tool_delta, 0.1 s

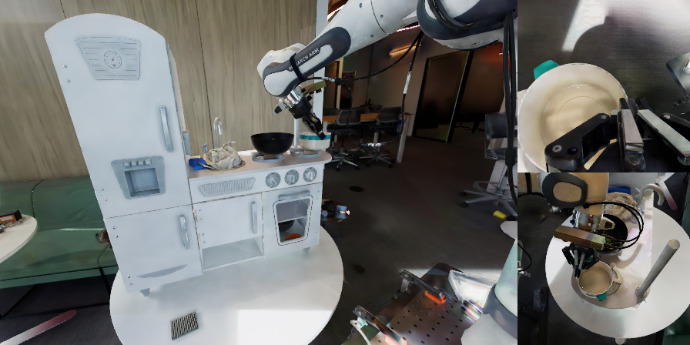R 236 133 794, 62 78 6, 14 -3 -99, 6. Camera 220, -1 32 95, 100 4 0

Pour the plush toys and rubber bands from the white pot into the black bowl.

R493488501504502500530
